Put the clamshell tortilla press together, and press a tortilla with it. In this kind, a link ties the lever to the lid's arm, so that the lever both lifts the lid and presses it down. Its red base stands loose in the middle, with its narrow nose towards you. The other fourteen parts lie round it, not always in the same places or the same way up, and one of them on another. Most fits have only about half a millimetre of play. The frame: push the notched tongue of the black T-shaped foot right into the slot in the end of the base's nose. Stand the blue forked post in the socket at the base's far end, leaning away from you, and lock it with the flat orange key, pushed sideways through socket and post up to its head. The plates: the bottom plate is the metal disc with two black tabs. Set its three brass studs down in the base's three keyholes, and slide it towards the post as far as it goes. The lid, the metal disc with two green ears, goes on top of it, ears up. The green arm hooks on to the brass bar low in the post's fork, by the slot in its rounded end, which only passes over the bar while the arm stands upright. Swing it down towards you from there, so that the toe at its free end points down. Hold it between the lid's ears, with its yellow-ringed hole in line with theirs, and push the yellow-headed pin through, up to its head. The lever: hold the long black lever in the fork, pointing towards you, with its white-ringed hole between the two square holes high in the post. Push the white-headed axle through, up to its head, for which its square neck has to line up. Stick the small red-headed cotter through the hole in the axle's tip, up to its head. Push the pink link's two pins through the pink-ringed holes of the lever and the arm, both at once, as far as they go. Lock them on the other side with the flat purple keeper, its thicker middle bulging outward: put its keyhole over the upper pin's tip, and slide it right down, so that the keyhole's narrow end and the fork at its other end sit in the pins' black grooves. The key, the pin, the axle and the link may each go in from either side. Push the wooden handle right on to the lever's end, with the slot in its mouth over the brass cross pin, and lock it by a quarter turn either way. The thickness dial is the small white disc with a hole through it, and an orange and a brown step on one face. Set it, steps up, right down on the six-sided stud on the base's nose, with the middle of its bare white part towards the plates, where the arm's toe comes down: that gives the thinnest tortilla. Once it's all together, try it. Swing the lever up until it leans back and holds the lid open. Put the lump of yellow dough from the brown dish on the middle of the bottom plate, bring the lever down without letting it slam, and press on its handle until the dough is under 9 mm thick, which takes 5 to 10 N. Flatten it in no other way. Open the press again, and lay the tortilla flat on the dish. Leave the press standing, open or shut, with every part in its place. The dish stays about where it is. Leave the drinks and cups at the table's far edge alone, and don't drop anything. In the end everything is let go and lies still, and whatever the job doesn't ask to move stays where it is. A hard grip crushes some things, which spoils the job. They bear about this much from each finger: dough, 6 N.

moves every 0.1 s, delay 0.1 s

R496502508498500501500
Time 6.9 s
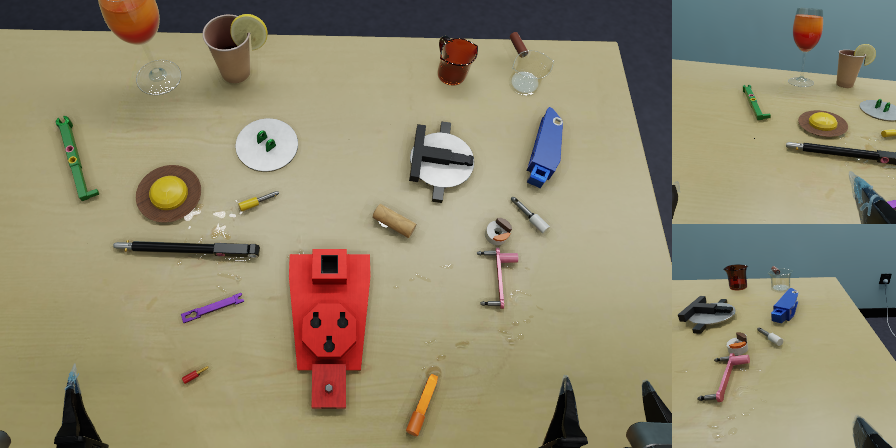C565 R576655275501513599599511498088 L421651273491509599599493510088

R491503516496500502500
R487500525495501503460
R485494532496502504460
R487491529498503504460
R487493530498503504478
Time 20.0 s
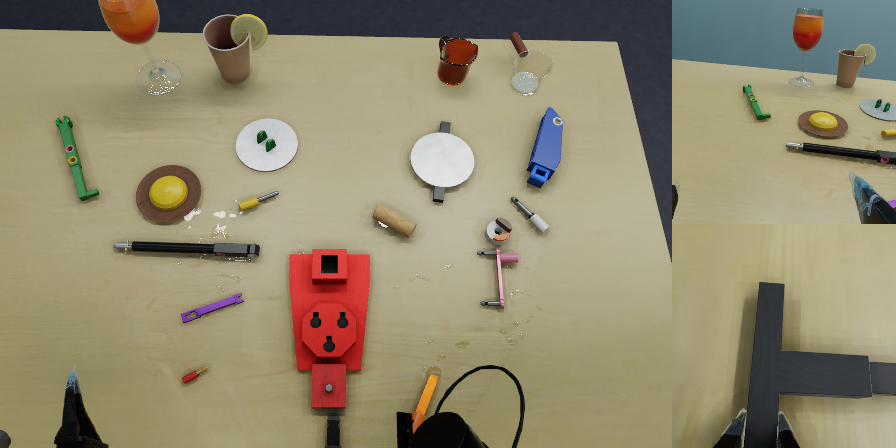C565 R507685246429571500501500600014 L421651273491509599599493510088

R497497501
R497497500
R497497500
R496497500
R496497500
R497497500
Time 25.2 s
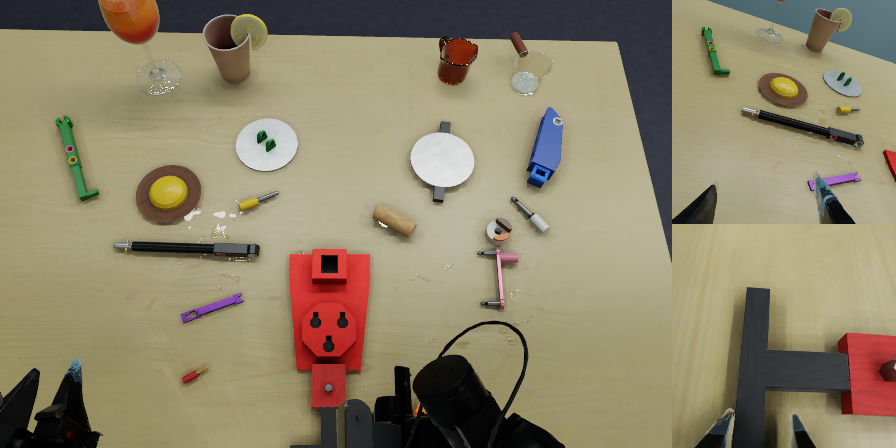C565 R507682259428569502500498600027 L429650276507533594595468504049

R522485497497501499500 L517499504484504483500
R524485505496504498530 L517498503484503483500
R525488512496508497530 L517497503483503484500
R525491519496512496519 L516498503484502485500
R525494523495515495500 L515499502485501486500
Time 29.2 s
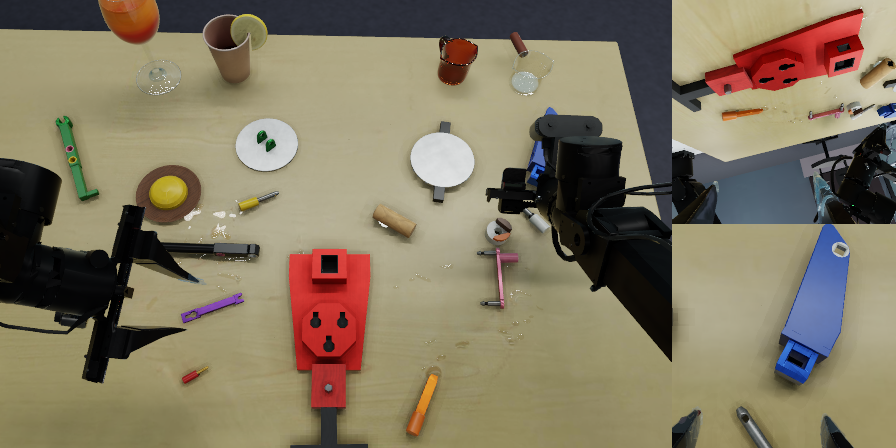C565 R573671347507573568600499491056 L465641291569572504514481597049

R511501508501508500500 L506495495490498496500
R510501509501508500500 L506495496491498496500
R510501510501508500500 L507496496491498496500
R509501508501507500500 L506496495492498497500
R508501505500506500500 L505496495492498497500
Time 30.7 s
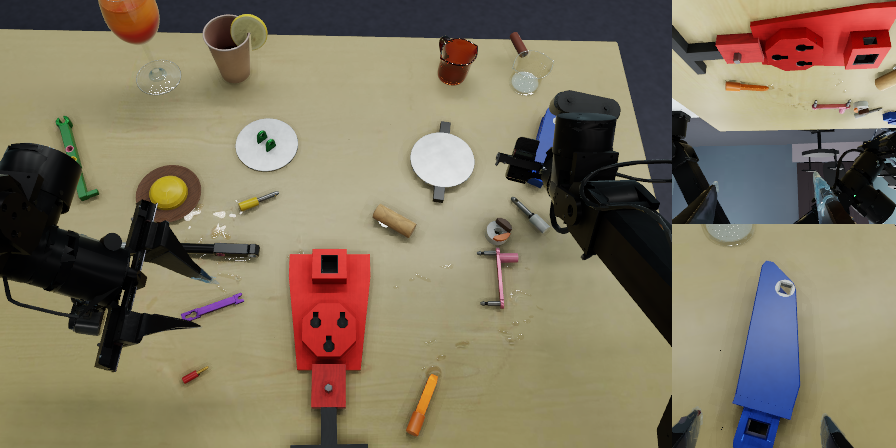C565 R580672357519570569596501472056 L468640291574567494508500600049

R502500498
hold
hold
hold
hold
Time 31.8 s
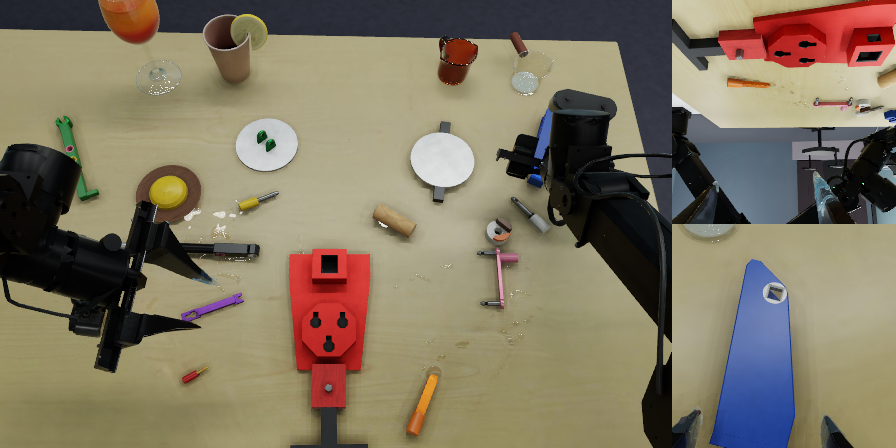C565 R583678362522570568595500470057 L469639290574567494507501600049

R501512510
R500506507
R499504506
R499505506
R500507507
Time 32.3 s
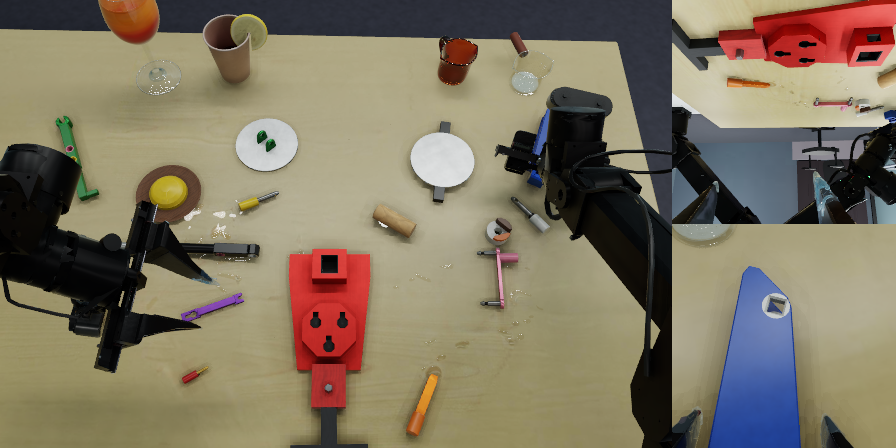C565 R584681365522570568595500470057 L469639290574567494507501600049

R500507507
R500506507
R500506505
R499505503
R499503501
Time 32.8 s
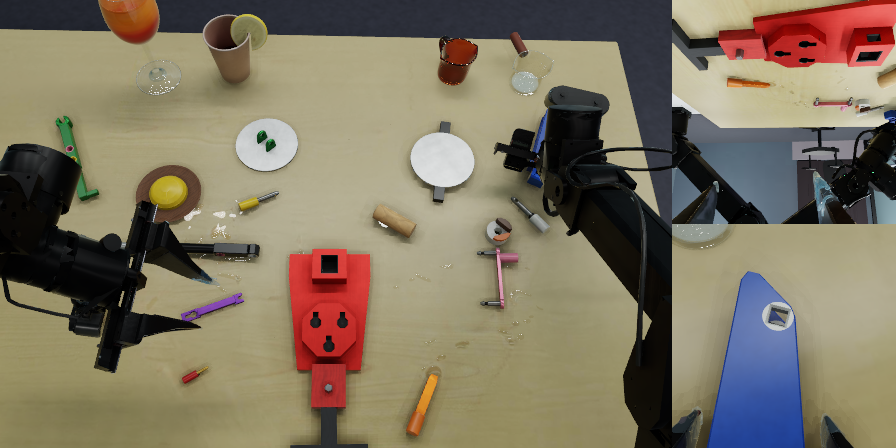C565 R584683367522570568595500470057 L469639290574567494507501600049

R498501501
R498501501
R498501501
R498501501
R498501501
hold
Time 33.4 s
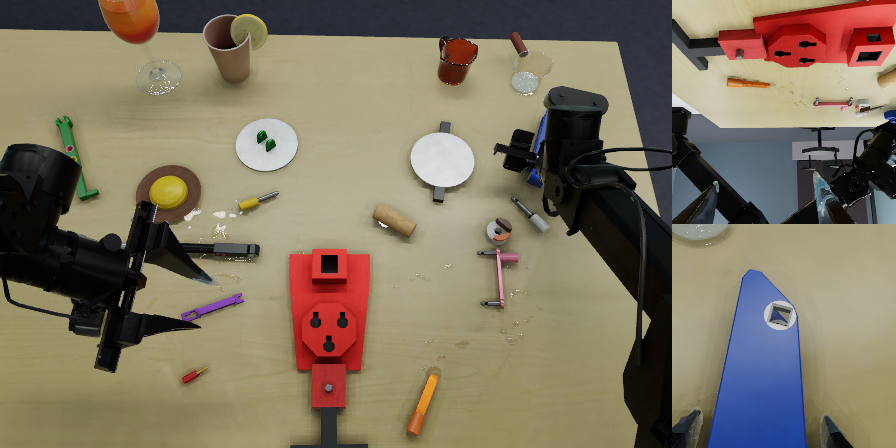C565 R584684368521570568596500471057 L469639290574567494507501600049

R500501500501499500460
R500501500500499500460
R500501500500500500460
R500500500500500500464
R500500500500500500464
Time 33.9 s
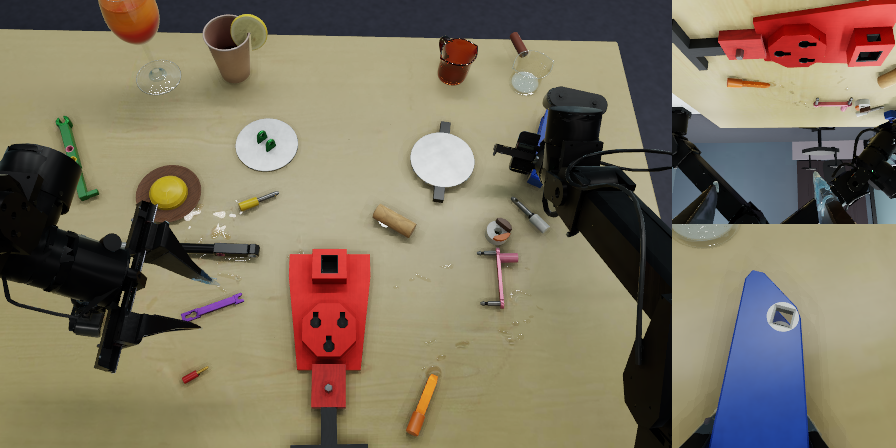C565 R584684368520570569596500472037 L469639290574567494507501600049

R500500500500500500464
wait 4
R500495500
R500490499
R498482498
R497474497501498499490
R491470494503494496490
R483471491504490494490
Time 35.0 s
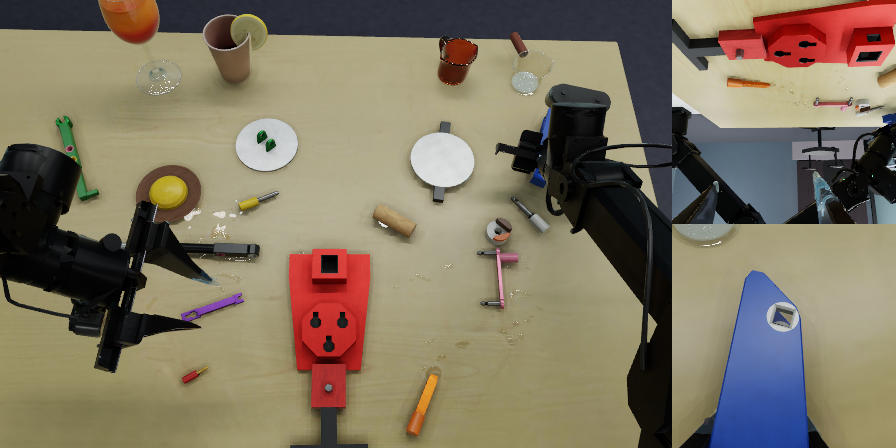C565 R584680366520571568596499473037 L469639290574567494507501600049

R474479487505485491490
R469484484505483490490
R469483484507482489490
R469481484508482489490
R469480485509482488490
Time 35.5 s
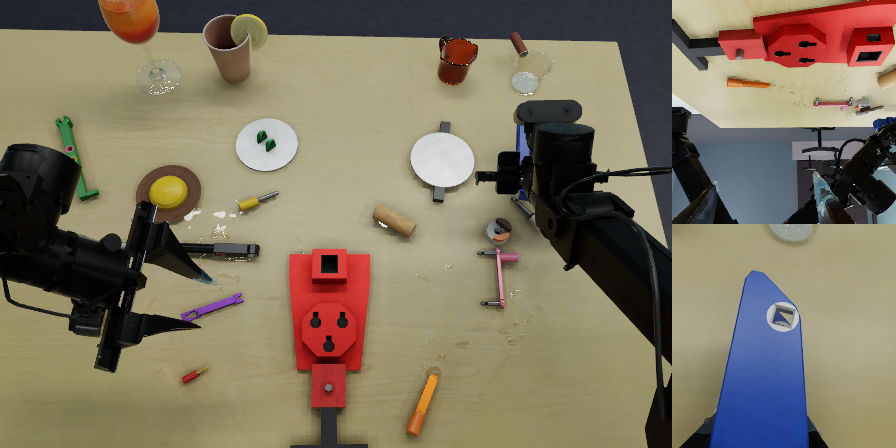C565 R572675357512566574599487496037 L469639290574567494507501600049

R469480484509482488490
R468481484509482488490
R468482483509482488490
R468482483510483488490
R468482483510483488490
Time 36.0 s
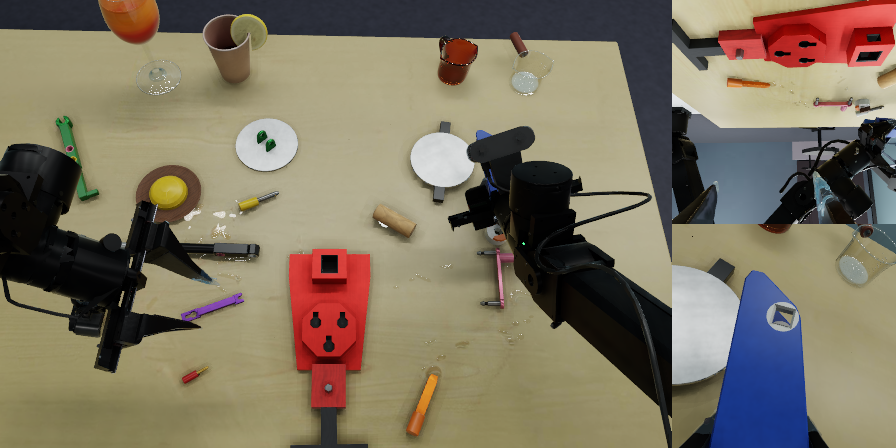C565 R558670347501557582593469521037 L469639290574567494507501600049

R467481482511483488490
R467481482511483488490
R467481481511484488490
R467482481511484488490
R467482481512485489490
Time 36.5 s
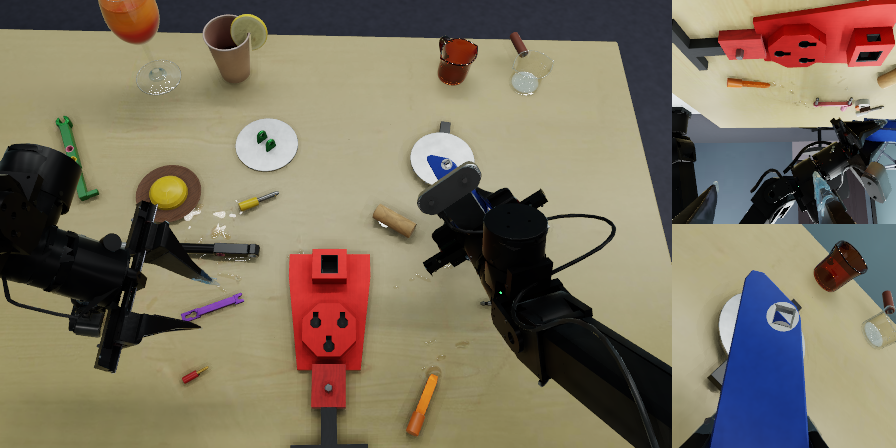C565 R544665337487548587577449539037 L469639290574567494507501600049

R467483481512485489490
R479486488509490493490
R479485488510490493490
R475484484511489491490
R478486487509491493490
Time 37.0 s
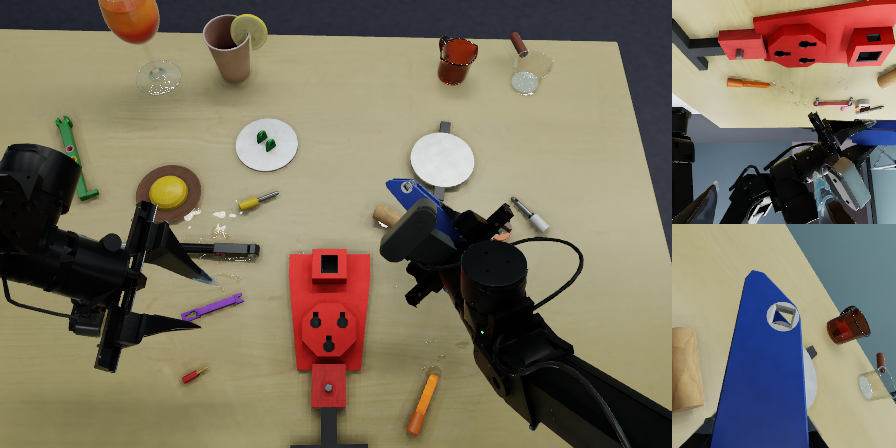C565 R532662328476539589560434545037 L469639290574567494507501600049

R478485487510491493490
R476485484512491492490
R479487487509492494490
R478486487510491494490
R476485484512491493490
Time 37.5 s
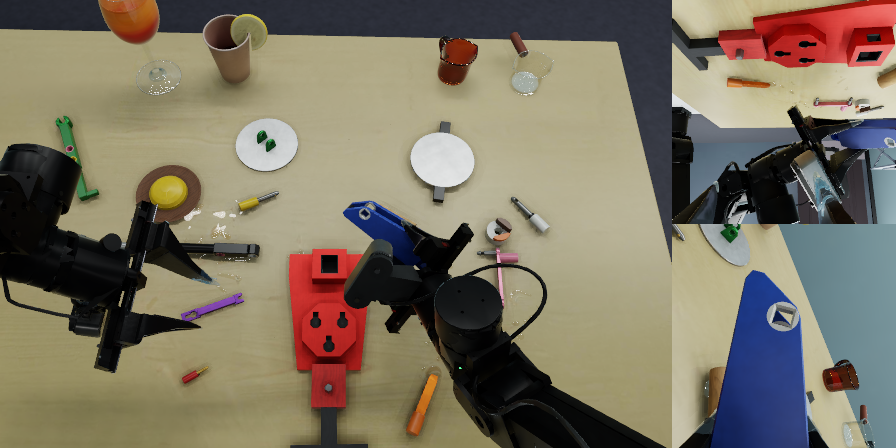C565 R521658321466532588544423545037 L469639290574567494507501600049

R479487486510492494490
R477485485511492494490
R476484483513492493490
R479486485511493494490
R478485485512492494490
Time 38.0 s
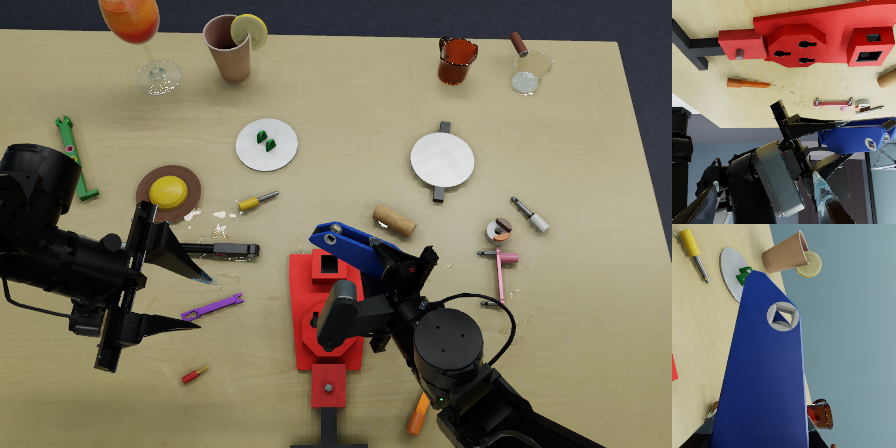C565 R510655312456524587529412539037 L469639290574567494507501600049

R476485483513492493490
R478486485511493495490
R478487485512493495490
R475488483513492494490
R478490484511493495490
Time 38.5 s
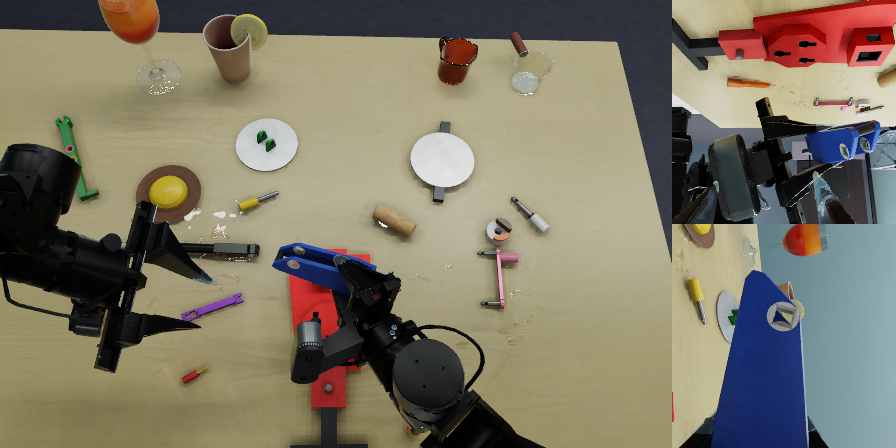C565 R500651305447515584516405527037 L469639290574567494507501600049

R478488484511494495490
R479488484512494495490
R477489483512494496490
R487491490508496498490
R490491493507498499490
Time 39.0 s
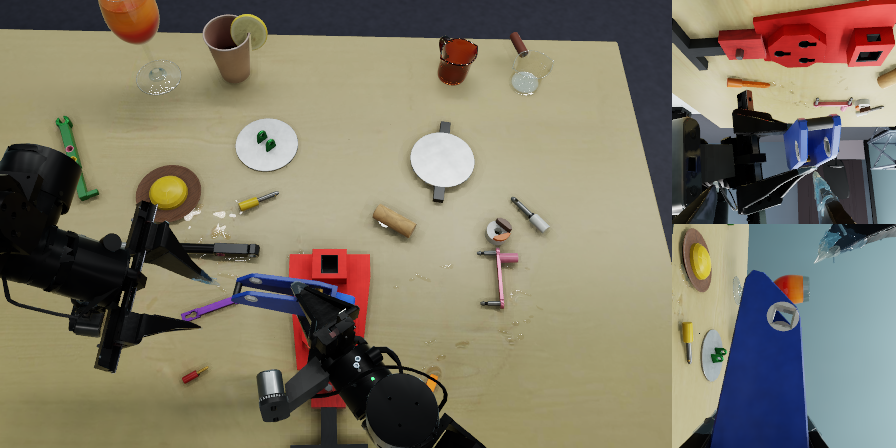C565 R490648297439507579505401513037 L469639290574567494507501600049

R490491493507498499490
R489490492507497499490
R490491494506497499490
R492491495505498500490
R492492495505498500490
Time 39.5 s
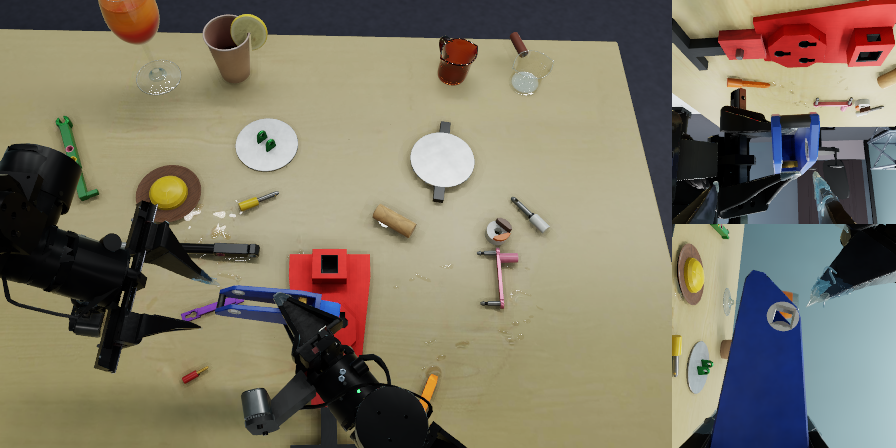C565 R486647294436504577501400506037 L469639290574567494507501600049

R493492495505498500490
R493492495505498501490
R493493495504499501490
R495493497503499501490
R498494499
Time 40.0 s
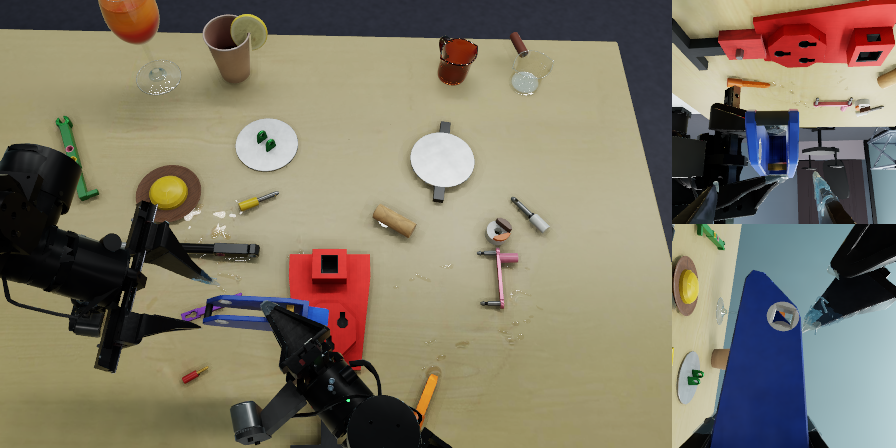C565 R483646292434502575499400502037 L469639290574567494507501600049

R501494501
R501495501
R501495500
R500495500
R500495500
R500496500
R500498500
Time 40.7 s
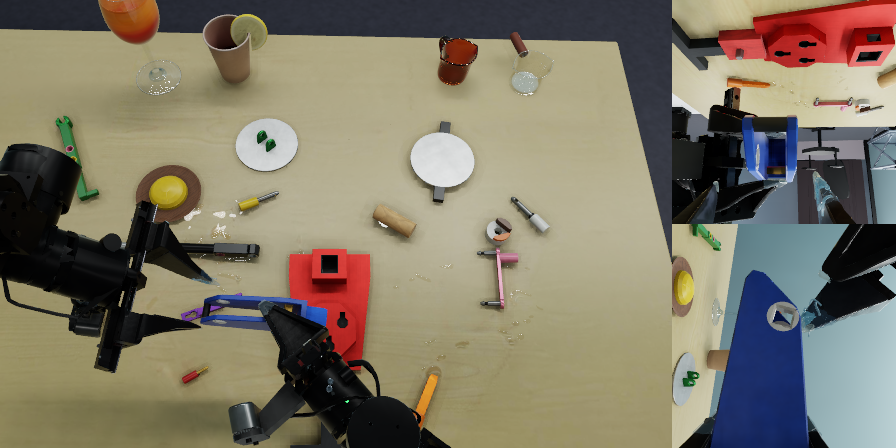C565 R483645292434501575499400501037 L469639290574567494507501600049

R500498500
hold
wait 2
L506506499
L512512499
L513512499500500499500
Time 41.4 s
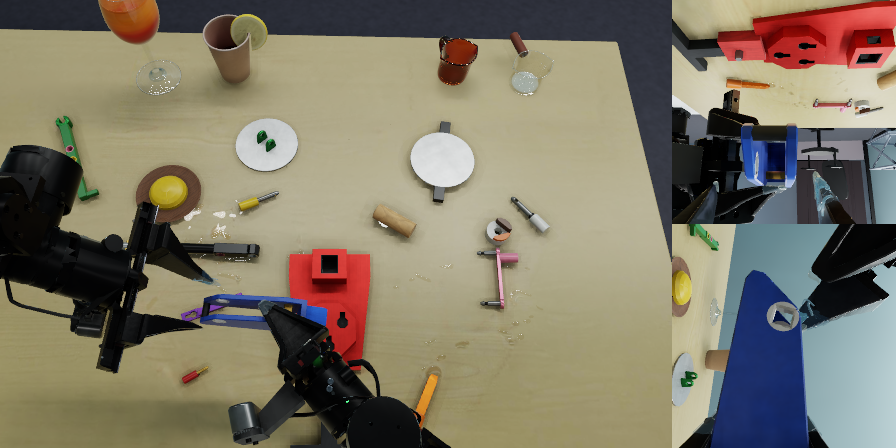C565 R483645292434500575500400500037 L470641290574567494507502600049

L511508500
L509506500
L509505500
L506503500
L505503500
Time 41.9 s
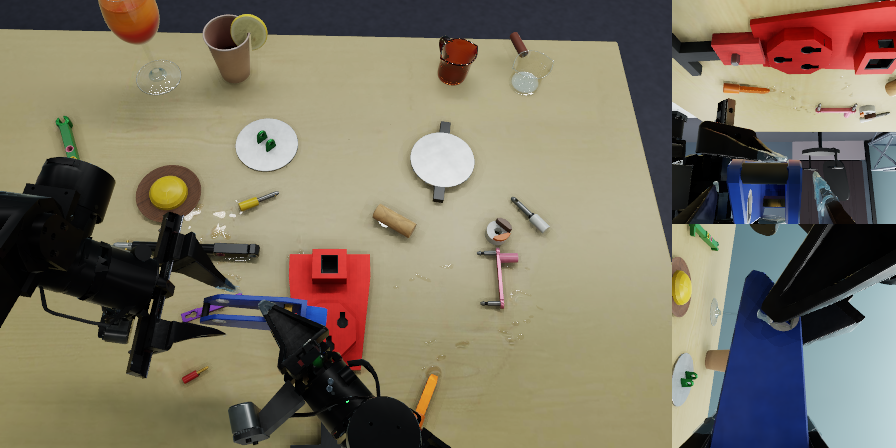C565 R483645292434500575500400500037 L474645290574566493507502600049

L506504499
L507504499
L507504499
L504503499
L502501500
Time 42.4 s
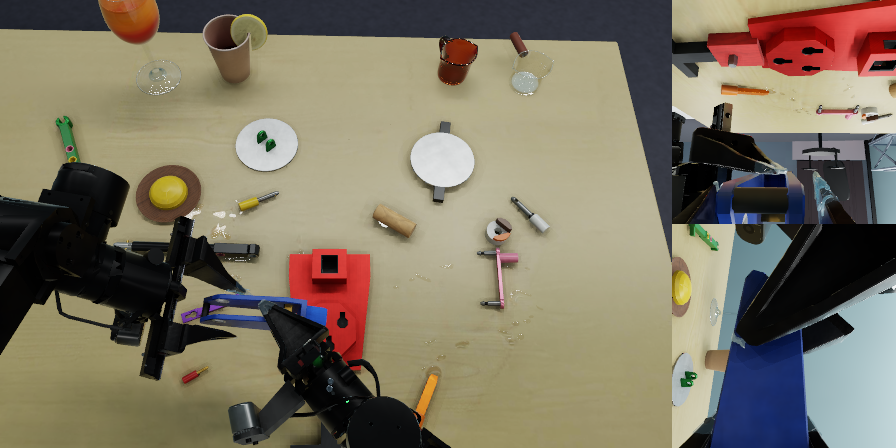C565 R483645292434500575500400500037 L477647290575566493507502600049

hold
hold
hold
L501499500501500500460
L500499500501500500460
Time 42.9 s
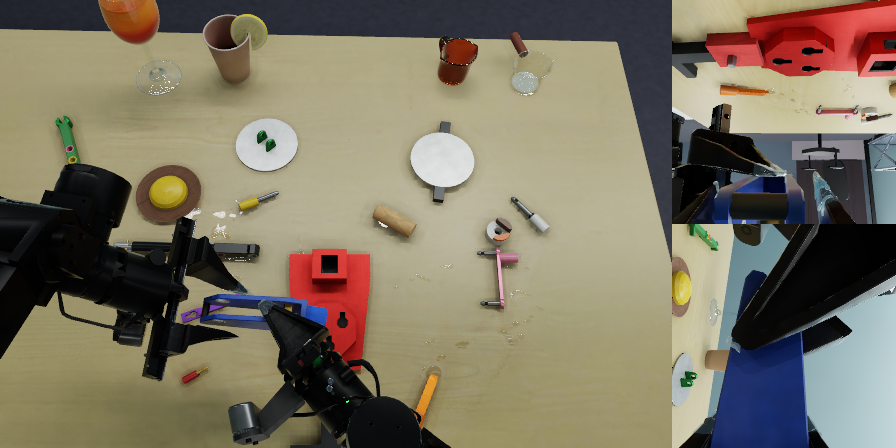C565 R483645292434500575500400500037 L477647290575566494507501600043

L500500500500500500464
L500500500500500500473
L500500499500500500473
L500500500500500500473
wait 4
R500500500500500500514
R500500500500500500514
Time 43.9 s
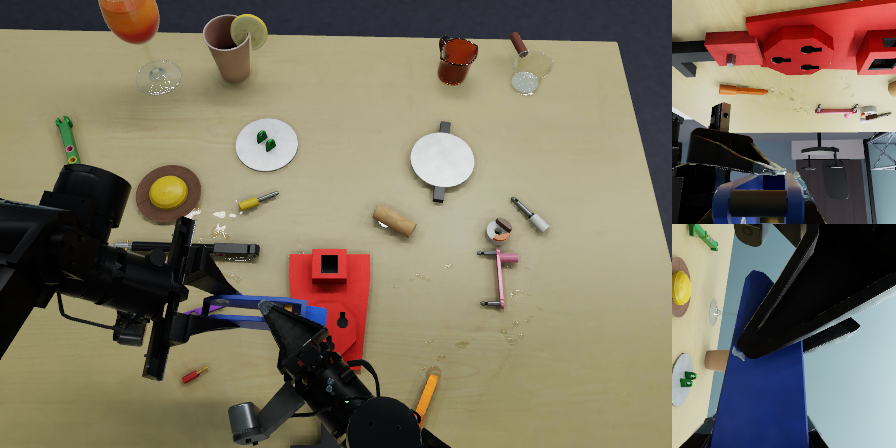C565 R483645292434500575500400500037 L477647290575566494507501600028

R500500500500500500512
R500502500
R500502500
R500502500
R500502500
R500502500
R500502500
R500502499
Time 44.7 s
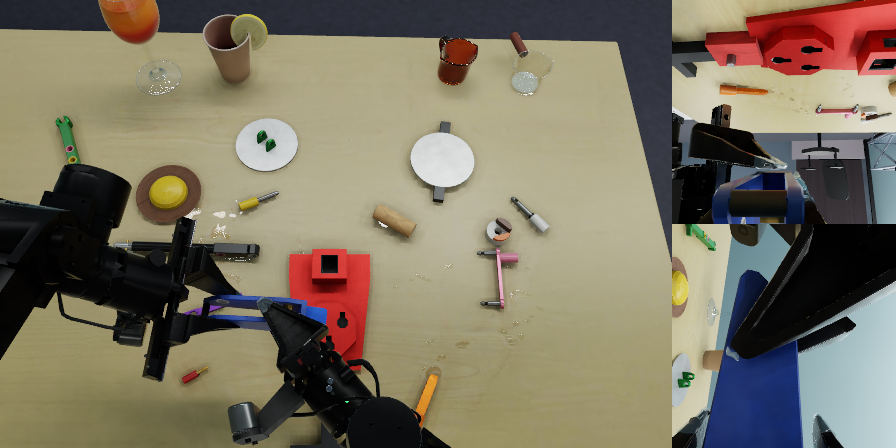C565 R482644292434499575500400500049 L477647290575566494507501600028

R501501498
R502501491
R502501485 L500500501501501501490
R503500478 L503500503504503503490
R505499475 L504501505507506505490
R506498477497501502500 L507502507511509508490
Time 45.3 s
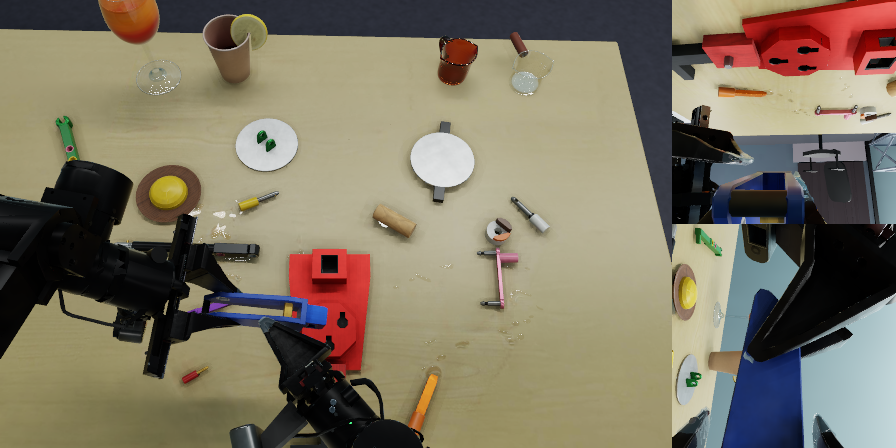C565 R483645285433501574499400500049 L478647291573568494509499600028

R507498481493501504500 L508502509513511510490
R508500488487502506487 L507502510514512511490
R509504491482502506487 L507502510514512511490
R509505494479503506492 L507503510514512511490
R509507494478504507500 L507503511515513511490
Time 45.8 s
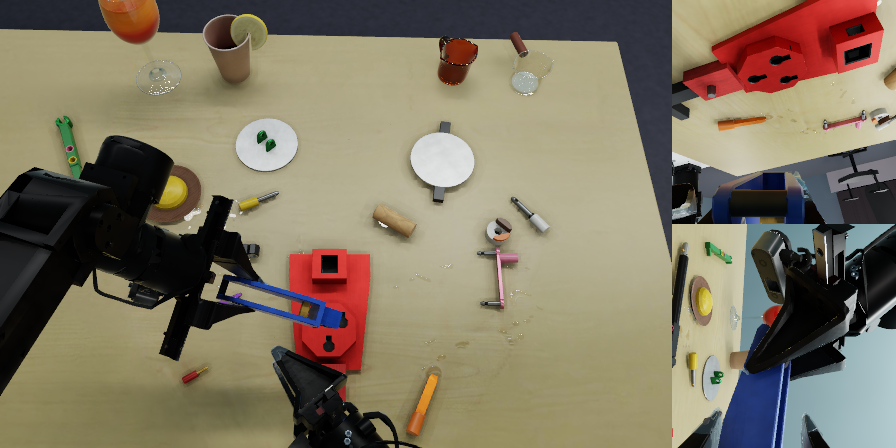C565 R487643278434508575507401516037 L482647295561579497528482594028

R509506495478505507500 L507502511515513511490
R509505495478506507500 L506502512514513511490
R509505495478507507500 L506502512514513511490
R509506494478508507500 L506502512514513512490
R509507494479509507500 L506501512514513512490
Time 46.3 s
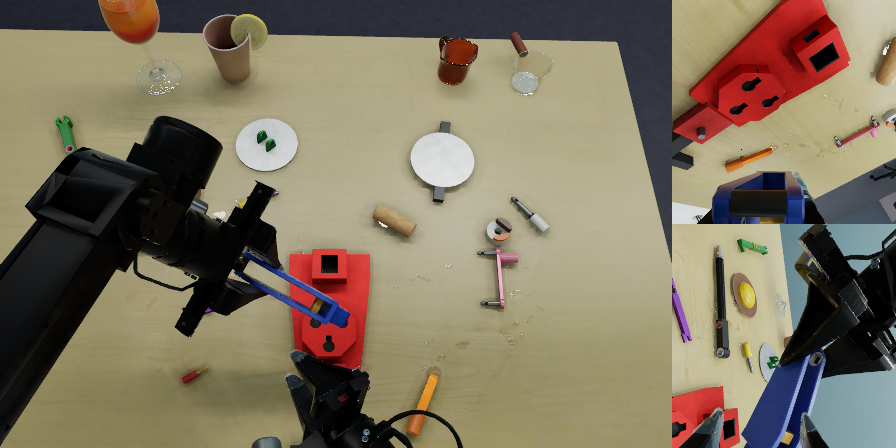C565 R491644276439526575519413545037 L486648300547588503550470581028

R509506493480509508500 L506501513514513512490
R510506494480511507500 L506502513514514512490
R510505494480512507500 L505502513514514512490
R511506494481513507500 L505501514514513513490
R512507493482513507500 L506500514515513513490
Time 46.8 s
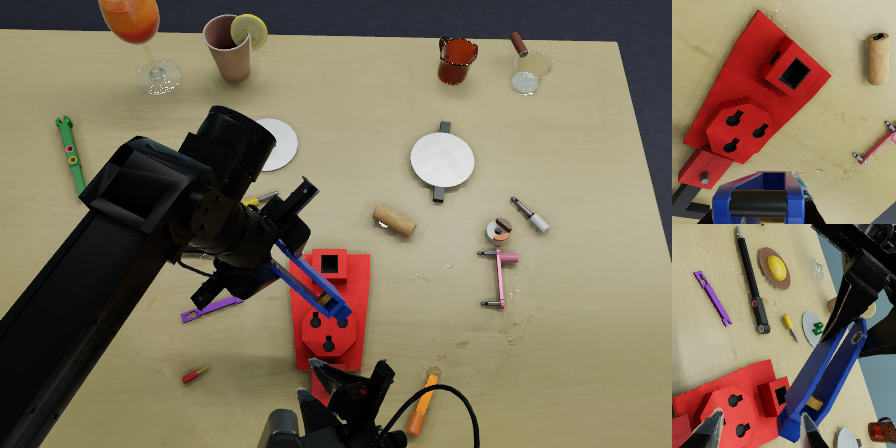C565 R495645273447543573535433565037 L490648305533594512572467561028

R512507493483514506500 L505500515515513513490
R511507493483515506500 L505500515514513513490
R512508493484516506500 L506500515514513514490
R512509493485517506500 L505500515514513514490
R512511493486518505500 L505499516514513514490
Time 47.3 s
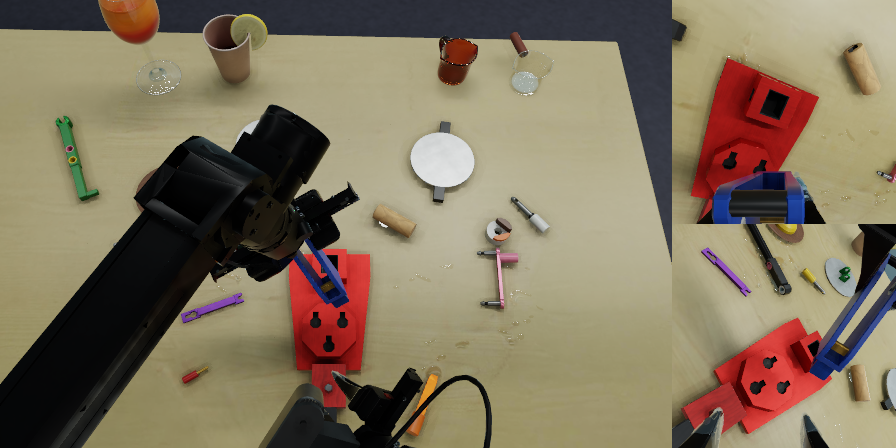C565 R500647270458557571555455570037 L494649311520595524588472538028

R512511494486519505500 L506498516514513514490
R513511494487520505500 L505498516515512515490
R513511493489521504500 L505498516515512515490
R514513493490521504500 L506497518515512514490
R514513493491521504500 L507497519514512514490
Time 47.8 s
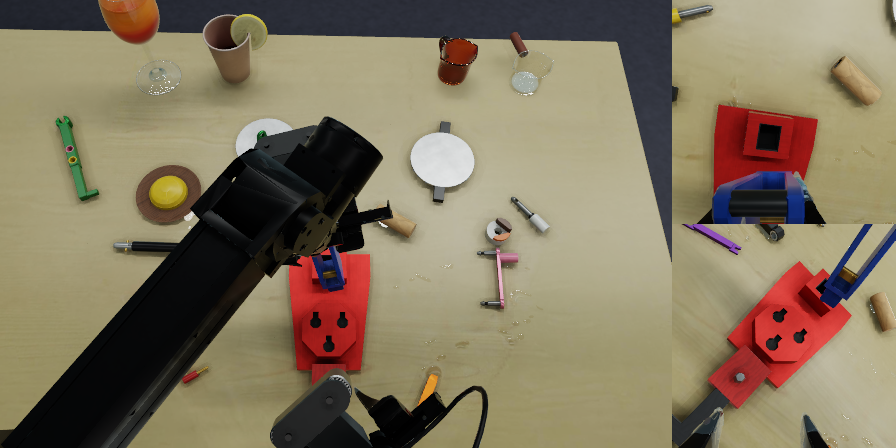C565 R505651267473569568577473558037 L498649315507592537598486514028

R515513494493522504500 L504500517512509512490
R514513494494523503500 L502504514511506510490
R515515494495523503500 L500509511508503506490
R515515494496523503500 L499509509506501503490
R515516493498523503500 L498499508506500501490
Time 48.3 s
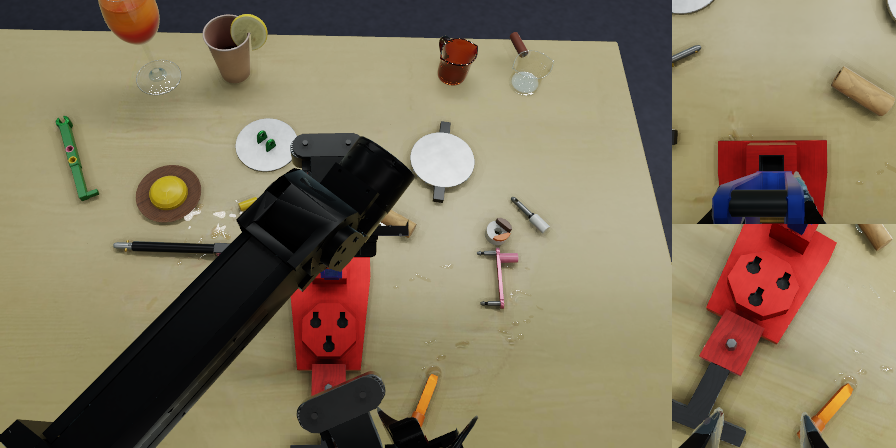C565 R510657264490575565593484533037 L500655319500589545600500500028

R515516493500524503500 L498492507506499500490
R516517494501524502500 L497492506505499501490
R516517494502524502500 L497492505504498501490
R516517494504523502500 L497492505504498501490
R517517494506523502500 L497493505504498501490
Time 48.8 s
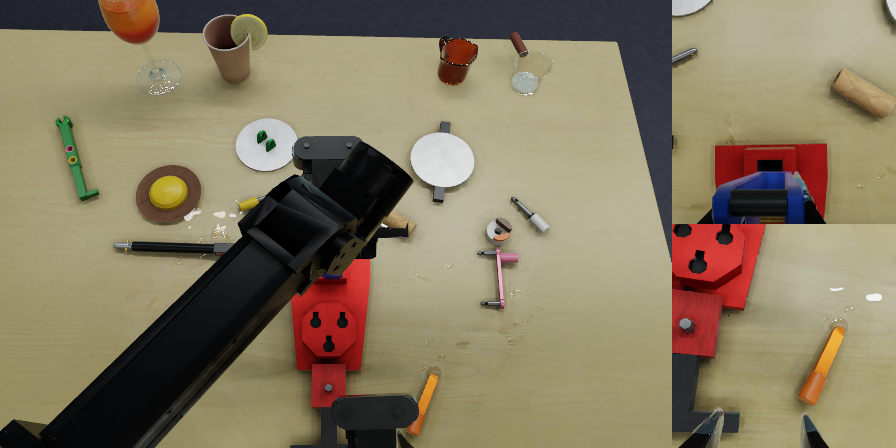C565 R515665260509577564599490499037 L501656320500589547600500500028

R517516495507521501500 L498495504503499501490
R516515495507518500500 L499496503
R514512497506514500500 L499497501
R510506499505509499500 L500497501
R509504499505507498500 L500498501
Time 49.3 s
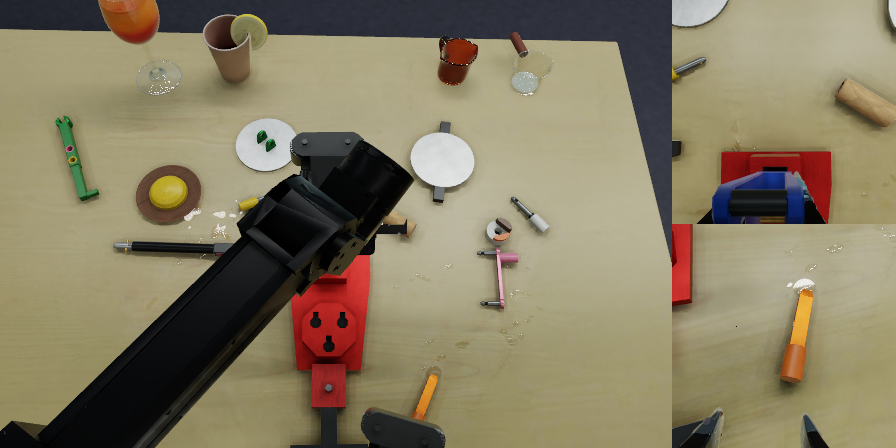C565 R520672258522573564596496471037 L500654321499587549600501501028

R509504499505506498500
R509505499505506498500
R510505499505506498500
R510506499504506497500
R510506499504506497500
